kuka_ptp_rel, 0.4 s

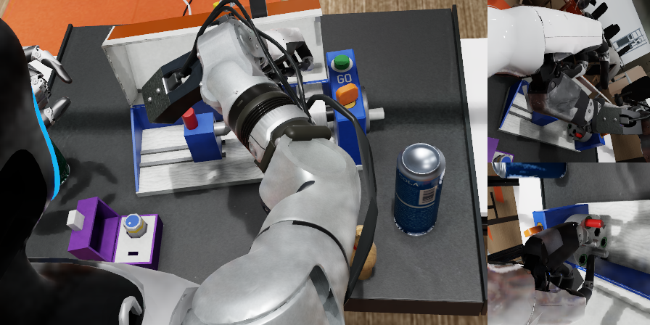R joints -69 -15 50 42 -58 25 55, 416 -87 86, -10 -28 -96, 98 15 -15, 20, tips 11 86 182, 0 122 181, -11 83 117, -28 85 117, -46 87 119. L joints -9 51 -5 10 -37 -34 -33, 304 117 256, 9 -99 -8, -91 -5 -41, 16, tips 6 -87 181, -4 -121 179, -16 -83 118, -33 -83 117, -51 -87 118. Camera -117 -199 740, 55 19 -81, 11 -98 -16

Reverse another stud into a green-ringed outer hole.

R: PTP_REL {A1 3.79, A2 -1.12, A3 0.28, A4 -4.17, A5 -1.35, A6 2.74, A7 -1.99}
R: GRIP(18.3)
L: PTP_REL {A1 -0.01, A2 0.00, A3 0.00, A4 0.01, A5 0.00, A6 -0.06, A7 -0.03}
L: GRIP(20.8)
